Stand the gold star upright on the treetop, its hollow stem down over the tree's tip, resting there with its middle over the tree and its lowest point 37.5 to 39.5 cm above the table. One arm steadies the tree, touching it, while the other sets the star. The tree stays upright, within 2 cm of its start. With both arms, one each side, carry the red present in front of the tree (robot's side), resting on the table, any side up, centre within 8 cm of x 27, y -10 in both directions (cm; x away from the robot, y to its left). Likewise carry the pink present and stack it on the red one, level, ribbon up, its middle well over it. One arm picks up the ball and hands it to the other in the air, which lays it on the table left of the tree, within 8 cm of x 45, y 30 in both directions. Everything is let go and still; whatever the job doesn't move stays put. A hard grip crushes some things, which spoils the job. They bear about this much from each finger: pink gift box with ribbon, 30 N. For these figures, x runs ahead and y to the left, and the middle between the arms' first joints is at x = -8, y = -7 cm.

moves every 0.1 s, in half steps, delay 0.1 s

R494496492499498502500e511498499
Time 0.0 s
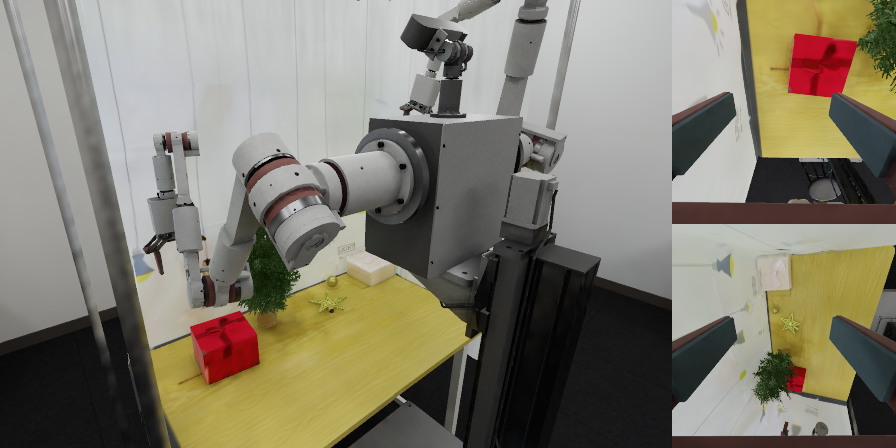C520 R565533569479596519559528424078e603440471 L401607462500600499577500564079e429599427

R483484467495494509500e543492492 L497500497
R467466433492488516500e584488487 L497500497
R457446399488480521500e626488480 L497500497
R457426368488472524500e660498480 L497498497
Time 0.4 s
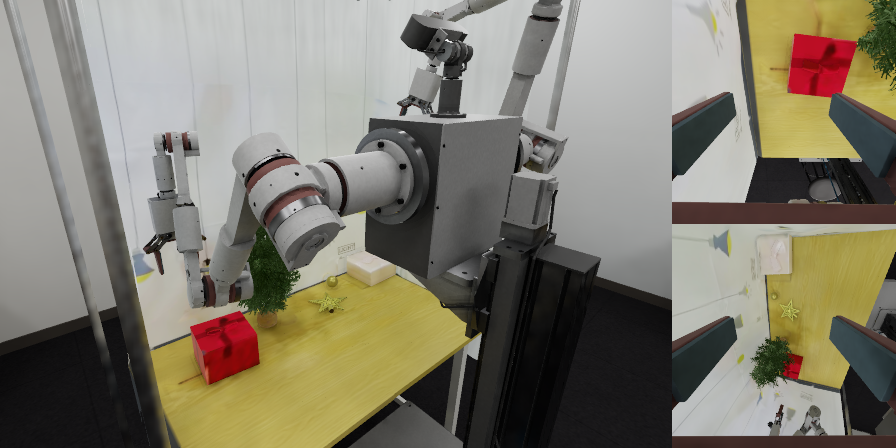C520 R558527556468594510564529429078e620439469 L401607462500600499577500564079e429599427

R467410337491464526500e691516477 L498498496
R490402309495456527500e708540481
R522402289502452525500e720568489
R560416282512450520500e720596504
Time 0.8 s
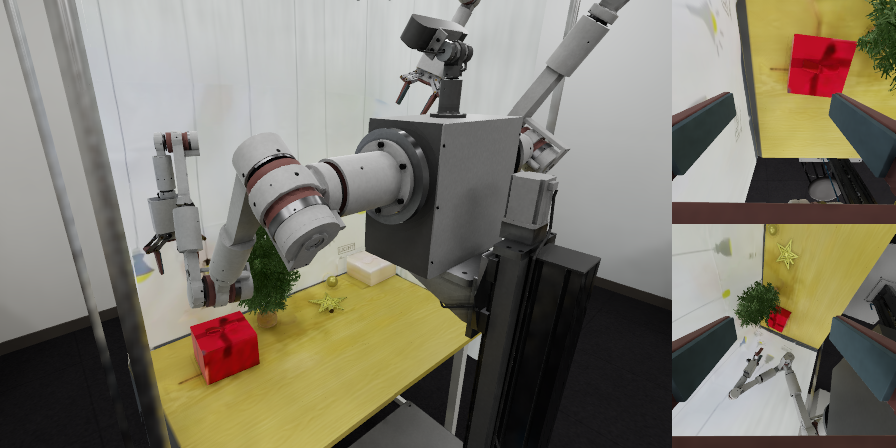C520 R555506516450586493576540449078e660447467 L401607462500600499577500564079e429599427

R595440290520448517500e708620522
R622476307528450516500e685636540
R637508333537454515500e664648556
R639536371541460513500e631644570
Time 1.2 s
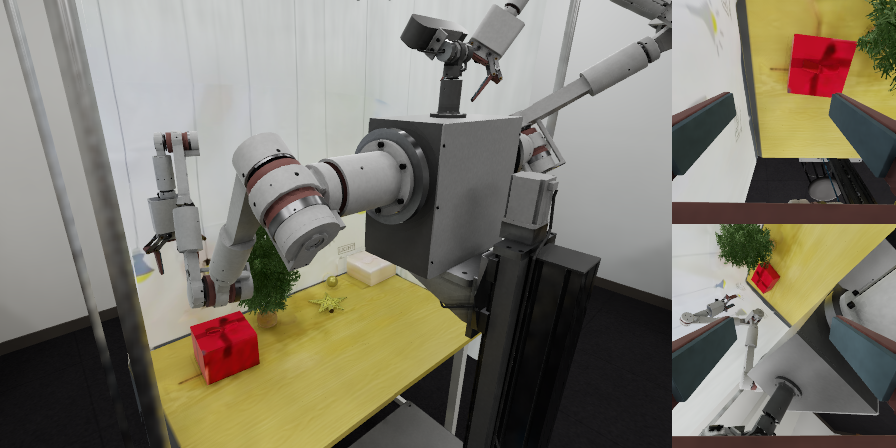C520 R580500474444582490583555488078e698472474 L401607462500600499577500564079e429599427

R632556407544468513500e601634579
R612564440542476512500e572618579
R588562466537482512500e549594569
R562550484528488510500e531568557
